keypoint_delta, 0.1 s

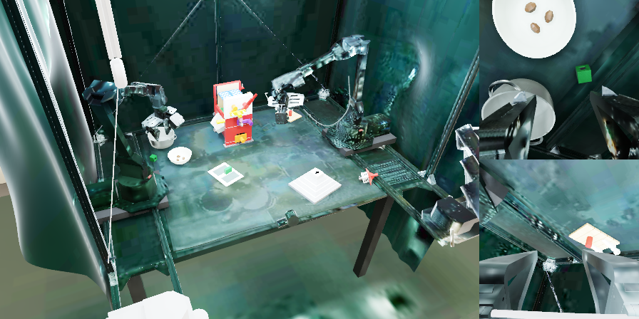R 232 783 1348, 41 79 46, -90 26 36, 44. L -318 815 1194, -3 100 3, -56 1 -83, 54. Camera 936, 0 62 78, 100 0 0

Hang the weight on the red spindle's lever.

R490520540505505481501502498 L484514496500499489501501499
